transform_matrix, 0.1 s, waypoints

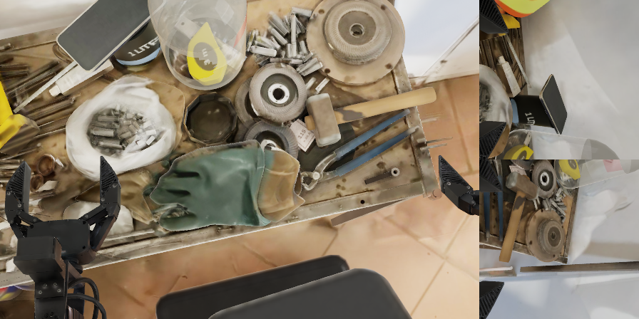R 271 -326 159, 79 23 -57, 28 -96 -1, 103. L 371 238 150, 95 -12 -27, -14 -99 -4, 103. Camera 167 27 1034, 16 -3 -99, -21 -98 0
right matrix: 0.547 0.278 0.790 0.271 0.151 -0.960 0.234 -0.326 0.823 -0.008 -0.567 0.159; gripper: 0.103
left matrix: 0.266 -0.136 0.954 0.371 -0.075 -0.990 -0.120 0.238 0.961 -0.040 -0.274 0.150; gripper: 0.103

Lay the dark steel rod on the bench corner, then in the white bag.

right matrix: 0.551 0.357 0.754 0.270 0.222 -0.934 0.280 -0.323 0.805 0.013 -0.594 0.153
left matrix: 0.266 -0.136 0.954 0.368 -0.075 -0.990 -0.120 0.240 0.961 -0.040 -0.274 0.150
